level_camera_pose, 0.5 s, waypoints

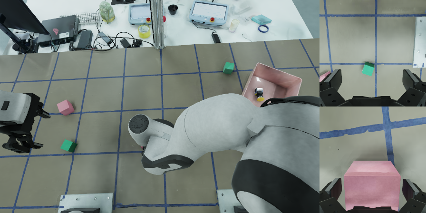R -94 842 169, 0 100 0, -13 0 -99, 85. L -385 479 139, 2 100 1, 2 1 -100, 85. Camera 876, -4 91 41, 100 4 0
R477711292500600500487500401085 L404620285502600501502501400085

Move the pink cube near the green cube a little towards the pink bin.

R476710292500600500487500401045 L400625289502600501504501400085
